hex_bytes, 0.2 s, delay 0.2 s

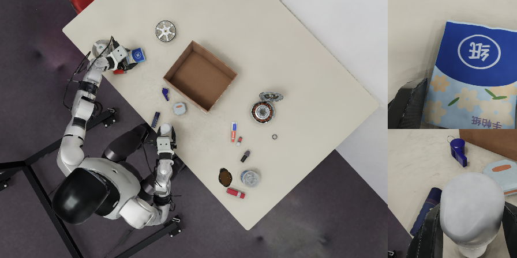R -111 1108 52, -1 32 95, 100 1 1, 44. L -264 1167 358, 64 66 39, 49 4 -87, 60. Camera 1186, 0 100 5, 100 0 0

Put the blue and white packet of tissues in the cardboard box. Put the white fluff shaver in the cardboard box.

A138E68BA7E08E586AFFFA058A28098268317CDC33
